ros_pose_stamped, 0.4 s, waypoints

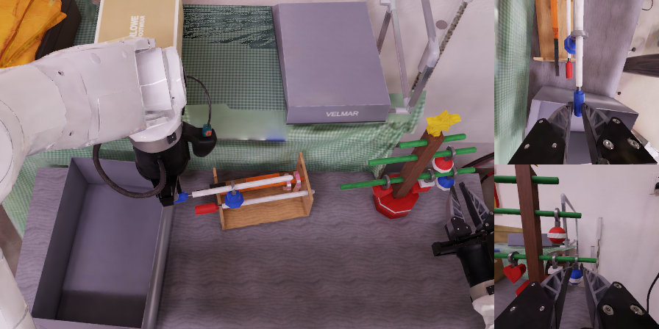R 400 -358 -2, 98 19 -1, 19 -98 0, 20. L 367 131 62, -20 -4 -98, -96 -19 20, 16. Camera 24 3 876, 44 0 -90, 1 -100 0
right_pose: {position: {x: 0.4000, y: -0.3577, z: -0.0020}, orientation: {x: -0.707, y: -0.066, z: -0.701, w: 0.066}}
right_gripper: {position: 0.0199}
left_pose: {position: {x: 0.3669, y: 0.1308, z: 0.0615}, orientation: {x: 0.769, y: -0.630, z: -0.066, w: 0.078}}
left_gripper: {position: 0.0160}

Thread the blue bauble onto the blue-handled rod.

right_pose: {position: {x: 0.4229, y: -0.3551, z: -0.0040}, orientation: {x: -0.707, y: -0.063, z: -0.702, w: 0.063}}
right_gripper: {position: 0.0203}
left_pose: {position: {x: 0.3667, y: 0.1308, z: 0.0614}, orientation: {x: 0.769, y: -0.630, z: -0.067, w: 0.078}}
left_gripper: {position: 0.0000}
